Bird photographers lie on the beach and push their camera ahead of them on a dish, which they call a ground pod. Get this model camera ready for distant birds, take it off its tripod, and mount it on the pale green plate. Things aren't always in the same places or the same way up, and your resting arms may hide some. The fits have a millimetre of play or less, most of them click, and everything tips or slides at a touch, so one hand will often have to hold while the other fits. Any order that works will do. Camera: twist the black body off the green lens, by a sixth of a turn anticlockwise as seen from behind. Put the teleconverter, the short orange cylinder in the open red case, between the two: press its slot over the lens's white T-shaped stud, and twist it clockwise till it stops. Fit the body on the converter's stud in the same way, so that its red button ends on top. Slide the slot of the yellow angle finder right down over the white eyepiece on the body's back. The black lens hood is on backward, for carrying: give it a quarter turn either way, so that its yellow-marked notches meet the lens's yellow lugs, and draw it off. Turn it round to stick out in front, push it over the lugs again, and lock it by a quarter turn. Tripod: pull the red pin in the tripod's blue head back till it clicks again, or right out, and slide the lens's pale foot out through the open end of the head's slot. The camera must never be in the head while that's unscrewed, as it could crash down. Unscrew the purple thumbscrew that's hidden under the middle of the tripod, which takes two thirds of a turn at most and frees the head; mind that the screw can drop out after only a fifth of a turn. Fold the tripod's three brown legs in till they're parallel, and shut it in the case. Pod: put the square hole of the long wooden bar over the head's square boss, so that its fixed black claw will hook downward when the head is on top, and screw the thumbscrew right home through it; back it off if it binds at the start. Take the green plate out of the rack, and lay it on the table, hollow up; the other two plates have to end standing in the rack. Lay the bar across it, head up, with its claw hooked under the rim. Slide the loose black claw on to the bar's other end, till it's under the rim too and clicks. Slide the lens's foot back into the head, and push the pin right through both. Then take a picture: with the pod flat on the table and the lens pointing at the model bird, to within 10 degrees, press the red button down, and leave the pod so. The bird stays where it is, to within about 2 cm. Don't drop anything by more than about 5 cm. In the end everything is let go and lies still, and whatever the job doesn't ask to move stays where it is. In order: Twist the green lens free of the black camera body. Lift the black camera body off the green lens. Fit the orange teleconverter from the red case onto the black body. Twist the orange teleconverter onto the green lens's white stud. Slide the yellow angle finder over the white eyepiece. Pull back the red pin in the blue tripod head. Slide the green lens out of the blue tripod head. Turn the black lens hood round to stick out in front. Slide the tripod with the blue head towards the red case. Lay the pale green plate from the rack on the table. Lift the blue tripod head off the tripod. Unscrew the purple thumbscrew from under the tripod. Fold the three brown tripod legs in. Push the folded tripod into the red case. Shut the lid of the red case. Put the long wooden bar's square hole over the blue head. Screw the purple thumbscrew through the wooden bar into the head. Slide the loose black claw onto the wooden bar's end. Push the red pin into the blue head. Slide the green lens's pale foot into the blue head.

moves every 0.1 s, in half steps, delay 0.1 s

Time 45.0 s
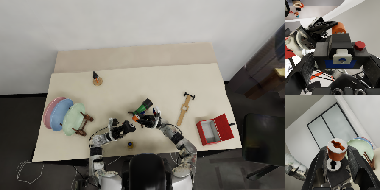C565 R493704316414449505475550583031e558716276 L486711307581446522449416482072e447725259

L505486511491504491490
L505486511491504491490
L505486511489504492490
L503486510489504492490e500496507
